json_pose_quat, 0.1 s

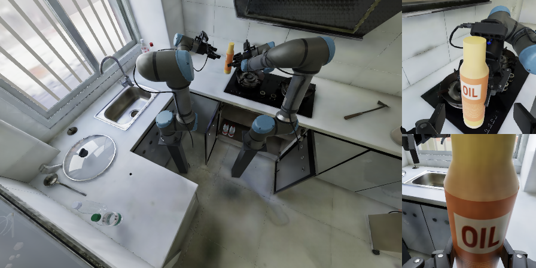R 534 -98 249, 6 90 -42, 100 -7 0, 57. L 504 -12 339, 27 -86 -42, -95 -30 0, 87. Camera -562 7 977, 52 7 -85, 8 -100 -3
{"right": {"position": [0.534, -0.098, 0.249], "rotation": [0.367, -0.617, -0.574, -0.393], "gripper": 0.057}, "left": {"position": [0.504, -0.012, 0.339], "rotation": [0.318, 0.681, -0.497, 0.434], "gripper": 0.087}}

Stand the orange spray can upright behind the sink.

{"right": {"position": [0.534, -0.099, 0.249], "gripper": 0.017}, "left": {"position": [0.513, -0.033, 0.332], "rotation": [0.318, 0.682, -0.497, 0.433]}}
